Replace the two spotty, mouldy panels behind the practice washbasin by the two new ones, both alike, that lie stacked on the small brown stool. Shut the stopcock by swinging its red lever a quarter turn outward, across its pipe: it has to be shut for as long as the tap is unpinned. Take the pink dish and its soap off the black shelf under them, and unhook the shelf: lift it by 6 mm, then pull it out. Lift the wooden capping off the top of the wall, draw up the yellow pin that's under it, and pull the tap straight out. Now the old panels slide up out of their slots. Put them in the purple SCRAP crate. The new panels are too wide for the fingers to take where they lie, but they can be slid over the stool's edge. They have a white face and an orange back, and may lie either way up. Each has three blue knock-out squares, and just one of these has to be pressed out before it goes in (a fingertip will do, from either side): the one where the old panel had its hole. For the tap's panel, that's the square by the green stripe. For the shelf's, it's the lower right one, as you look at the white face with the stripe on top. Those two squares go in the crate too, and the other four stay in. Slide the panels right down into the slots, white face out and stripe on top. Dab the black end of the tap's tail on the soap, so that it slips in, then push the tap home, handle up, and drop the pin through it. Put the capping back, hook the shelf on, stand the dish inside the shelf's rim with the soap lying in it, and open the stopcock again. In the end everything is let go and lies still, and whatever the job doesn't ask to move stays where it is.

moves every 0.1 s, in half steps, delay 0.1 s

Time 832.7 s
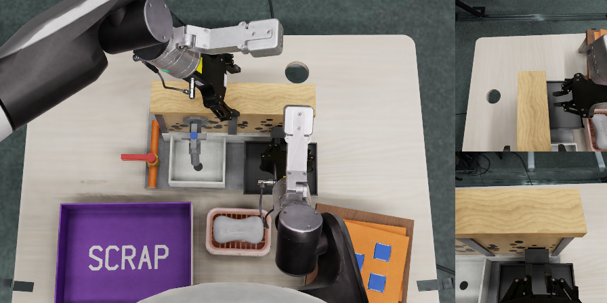C576 R523741314502570572600500497017e546702191 L502718329550587499497501400068e414639279

hold
hold
L504502498
L504502498
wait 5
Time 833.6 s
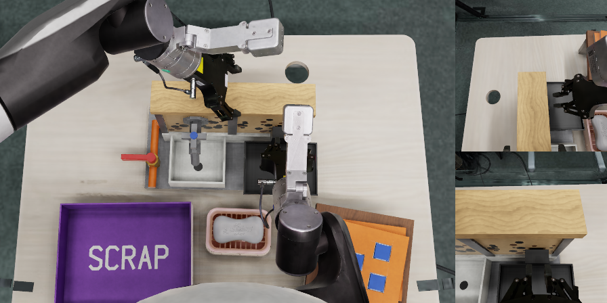C576 R523741314502569572600500497017e546702191 L503719329550587499498500400068e414639279

hold
R500510506502500500531
R500520510502500500531
R502526510500500500520
R503524512500500500505e537510524
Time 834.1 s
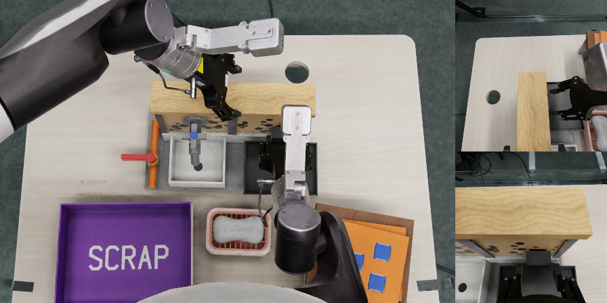C576 R523744316502569573600500497047e548703193 L503719329550586499498500400068e415640279

R503524512e545512528 L500512500
R507520516 L500524500
R502512510 L498520498
R500508506e525504519 L496520498
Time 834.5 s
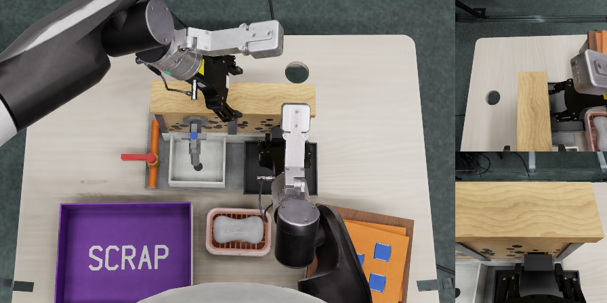C576 R523748318502569573600500498047e553704197 L503721329551586499498500400068e415641279

R500508506e533504520 L498520500
R504506508 L498522498
R502504508 L498518498
R500506506 L496518500
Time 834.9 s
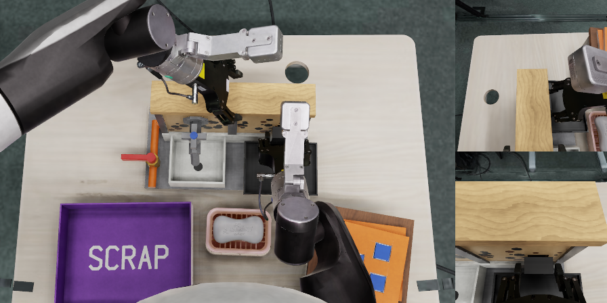C576 R523749319502569573600500498047e557705199 L503725329551586499498500400068e416643279

R500506506e523502517 L496518500
R500504504e529502519 L498516500
R504500506 L498510498
L496506498
